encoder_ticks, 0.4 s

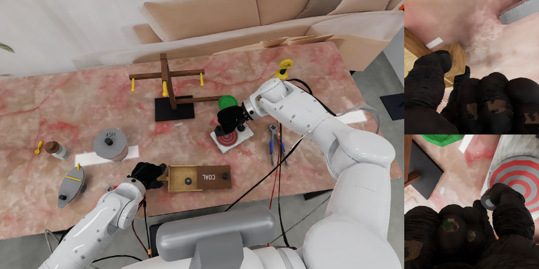R joints -33 -46 10 -62 -119 -34 -62, 463 -177 71, 0 5 -100, 2 -100 -5, 20, tips 14 -128 198, 10 -163 196, 8 -122 130, 21 -121 123, 31 -118 111. L joints 97 -48 -50 -113 62 13 -20, 319 88 25, -14 -50 -86, 99 -4 -14, 21, tips -4 125 187, -7 163 190, -1 122 125, 9 123 120, 18 125 100. Camera 78 -32 914, 40 -7 -91, -17 -99 0
1675,1521,2164,1345,693,1662,1341,20,14,-128,198,10,-163,196,8,-122,130,21,-121,123,31,-118,111,3155,1499,1474,767,2757,2194,1815,21,-4,125,187,-7,163,190,-1,122,125,9,123,120,18,125,100

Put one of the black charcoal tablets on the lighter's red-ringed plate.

1654,1493,2159,1412,687,1706,1327,0,14,-128,198,10,-163,196,8,-122,130,21,-121,123,31,-118,111,3155,1499,1474,767,2757,2194,1815,0,-4,125,187,-8,163,190,-1,122,125,9,123,120,18,125,100
